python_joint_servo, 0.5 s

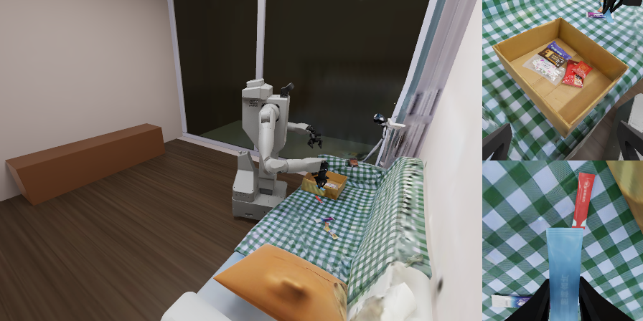R joints -12 -46 33 102 47 6 83, 479 -277 161, 5 2 -100, 80 60 5, 24. L joints -16 48 -3 -122 24 34 47, 427 193 322, 33 -75 -57, -88 -46 9, 89. Torso joints -508. Base. Camera 315 -1975 1154, -26 86 -43, 96 29 0
right.servo_j([-0.204, -0.810, 0.572, 1.782, 0.817, 0.096, 1.442])
right.gripper.move(0.024)
left.servo_j([-0.277, 0.837, -0.045, -2.121, 0.411, 0.590, 0.815])
left.gripper.move(0.089)
torso.move(-0.508)
base.move(0.000, 0.000, 0.000)

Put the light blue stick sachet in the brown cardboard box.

right.servo_j([-0.367, -0.615, 0.795, 1.756, 0.940, 0.034, 1.474])
right.gripper.move(0.019)
